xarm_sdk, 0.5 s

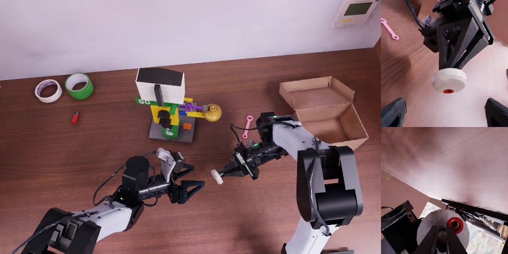R 272 -105 97, -17 83 -54, -78 -45 -44, 9. L 261 -22 123, 22 -94 -27, -84 -32 44, 67. Camera -1 1 919, 47 -3 -88, -9 -100 -2
right.set_servo_cartesian([272.4, -104.9, 96.9, -140.5, 45.8, -29.4])
right.set_gripper_position(85)
left.set_servo_cartesian([260.9, -21.9, 123.0, 120.8, -58.8, -13.9])
left.set_gripper_position(607)

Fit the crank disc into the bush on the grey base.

right.set_servo_cartesian([281.5, -103.2, 110.5, -140.6, 54.4, -36.8])
right.set_gripper_position(0)
left.set_servo_cartesian([261.7, -23.8, 124.3, 120.6, -59.2, -13.9])
left.set_gripper_position(613)
